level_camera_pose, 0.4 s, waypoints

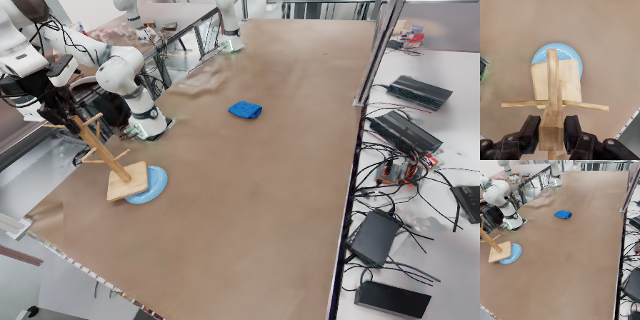R -548 374 511, 0 100 0, 21 0 -98, 25. Camera 734, -9 76 65, 99 11 0
R363593378500600500521500402025

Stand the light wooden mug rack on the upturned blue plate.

R370593380500600500527500404000
